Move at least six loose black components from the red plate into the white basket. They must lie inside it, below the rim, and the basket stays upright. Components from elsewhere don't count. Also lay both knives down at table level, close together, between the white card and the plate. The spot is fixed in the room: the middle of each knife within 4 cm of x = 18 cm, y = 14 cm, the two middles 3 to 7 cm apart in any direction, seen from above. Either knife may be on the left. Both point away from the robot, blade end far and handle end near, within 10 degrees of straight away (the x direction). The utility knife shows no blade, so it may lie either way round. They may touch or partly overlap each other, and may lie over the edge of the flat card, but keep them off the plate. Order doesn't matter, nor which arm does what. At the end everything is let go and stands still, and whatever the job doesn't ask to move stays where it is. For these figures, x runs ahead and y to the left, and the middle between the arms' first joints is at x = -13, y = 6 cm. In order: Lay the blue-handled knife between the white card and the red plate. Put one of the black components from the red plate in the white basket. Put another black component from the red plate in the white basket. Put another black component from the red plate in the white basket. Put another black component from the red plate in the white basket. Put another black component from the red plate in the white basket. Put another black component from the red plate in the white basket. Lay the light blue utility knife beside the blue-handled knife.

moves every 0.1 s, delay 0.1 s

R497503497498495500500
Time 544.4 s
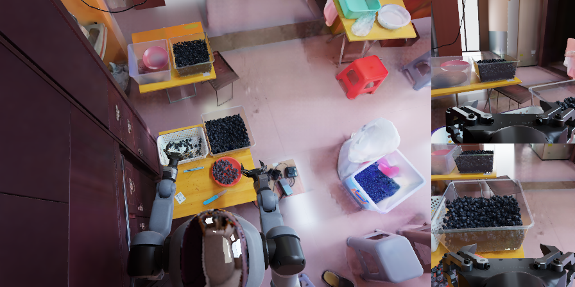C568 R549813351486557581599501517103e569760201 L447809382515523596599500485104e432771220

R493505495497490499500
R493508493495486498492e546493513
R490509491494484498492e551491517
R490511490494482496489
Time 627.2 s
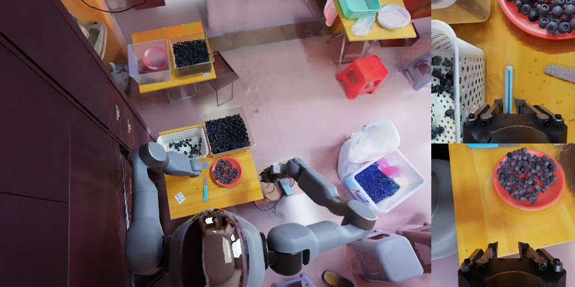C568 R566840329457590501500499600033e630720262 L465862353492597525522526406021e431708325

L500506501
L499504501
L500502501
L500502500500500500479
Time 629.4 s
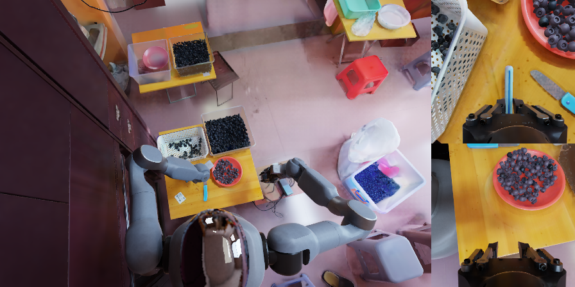C568 R566840329457590501500499600033e630720262 L467858339480596517567526430014e426714322

L505499487500480500490
L505499488501480500490
L504499488501480500490
L504500487500481499490
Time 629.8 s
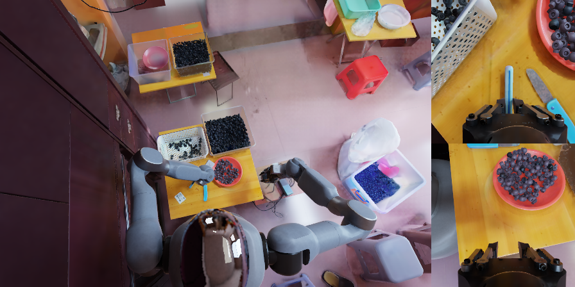C568 R566840329457590501500499600033e630720262 L469858333476596511584527452014e425719320

L503500487500481499490e489518489
L503500487500480500490e489520487
L505501485500479500490
L505500487500480500490
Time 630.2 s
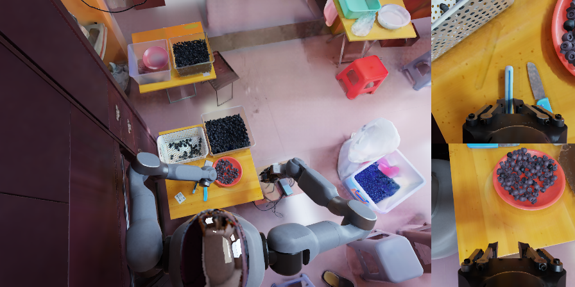C568 R566840329457590501500499600033e630720262 L470858326473596503595527482014e423725316

L503503490500482500490
L502507493501485500490
L501507495501488500490e496516489
L501504498500493500490e495512491
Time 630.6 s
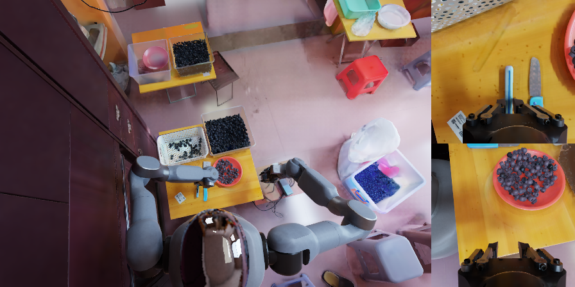C568 R566840329457590501500499600033e630720262 L471860322473596498596527499014e422729314

L500504501
L500505503
L500507502
L501505502
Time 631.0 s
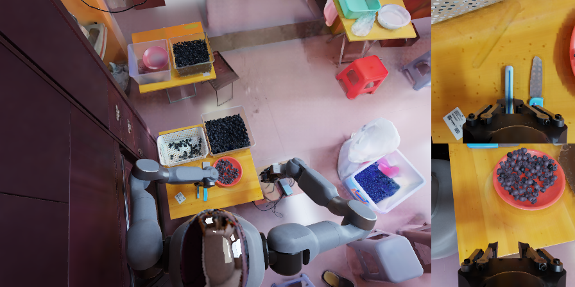C568 R566840329457590501500499600033e630720262 L471862322473596497596527502014e422732312

L500504502
L500504502
L500503502500500500514
L500501502500500500513
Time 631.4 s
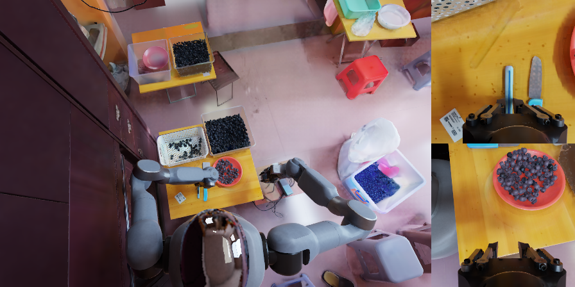C568 R566840329457590501500499600033e630720262 L471864322473596497596527502015e422733311

L501500502500500500511
hold
Le497502497
Le497502497
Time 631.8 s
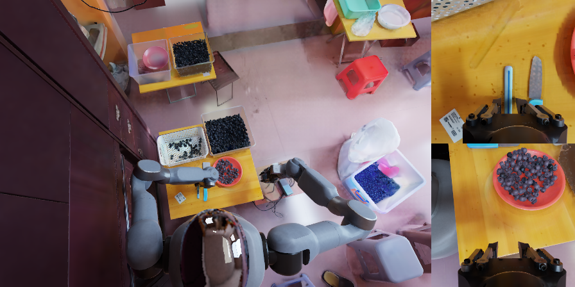C568 R566840329457590501500499600033e630720262 L471864322473596497596527502026e423734311

hold
L499499502
hold
hold
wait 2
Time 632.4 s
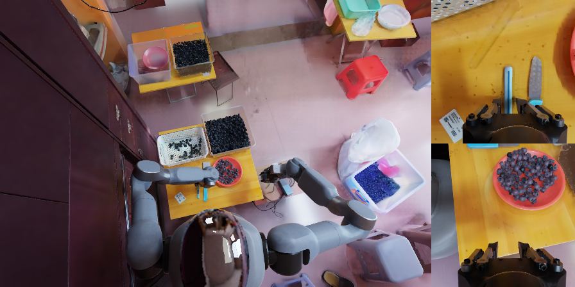C568 R566840329457590501500499600033e630720262 L471864322473596497596527502026e422733311

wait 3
L503486500
L505472500
L505455501
L501446498
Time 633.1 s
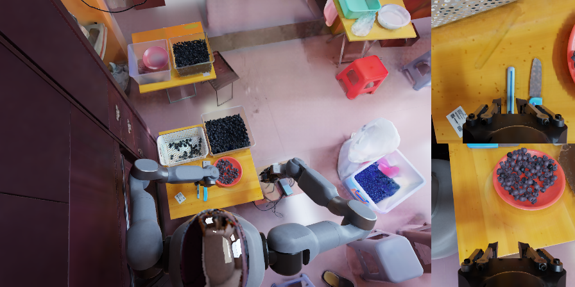C568 R566840329457590501500499600033e630720262 L471854323472596497596528502026e419730312

L501464499
L505488498
L502500496
L500501497
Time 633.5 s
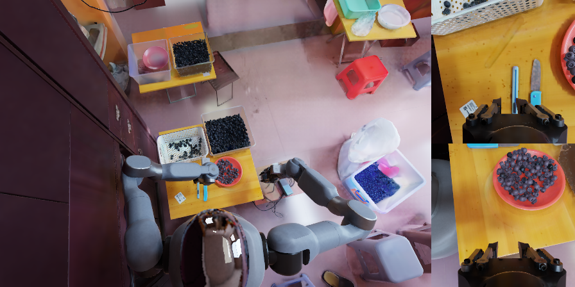C568 R566840329457590501500499600033e630720262 L471845323473596498596527502026e415725314

L500501497
L501501497
L501501498
hold
hold
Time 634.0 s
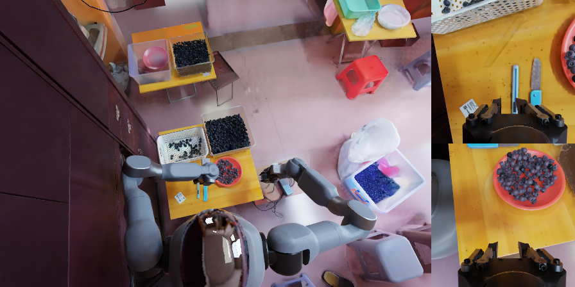C568 R566840329457590501500499600033e630720262 L471845323473596497596527502026e415725314

hold
hold
hold
hold
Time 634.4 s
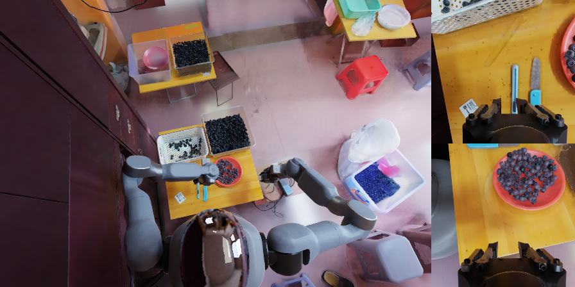C568 R566840329457590501500499600033e630720262 L471845323473596497596527502026e416725314

hold
hold
hold
hold
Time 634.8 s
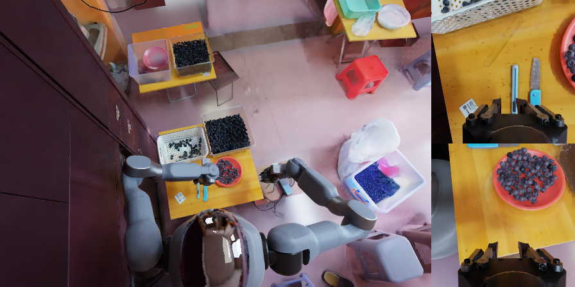C568 R566840329457590501500499600033e630720262 L472845323473596497596527502026e416725314

hold
hold
hold
hold
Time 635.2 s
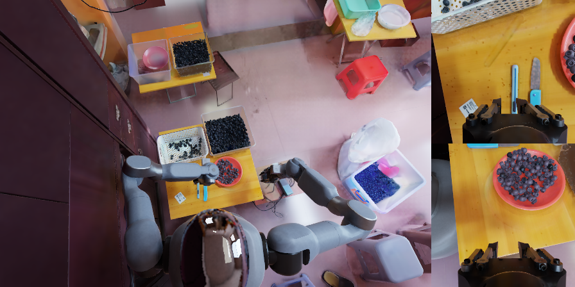C568 R566840329457590501500499600033e630720262 L472845323473596497596527502026e416725314

done
